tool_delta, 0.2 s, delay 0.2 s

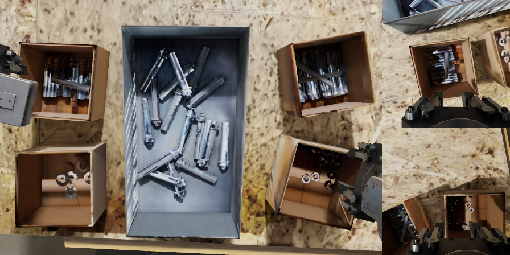R 217 670 -105, 0 100 0, -25 0 -97, 38. L -233 670 12, 0 100 0, -25 0 -97, 30. Camera 836, 0 100 -7, 100 0 0

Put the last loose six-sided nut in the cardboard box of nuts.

done
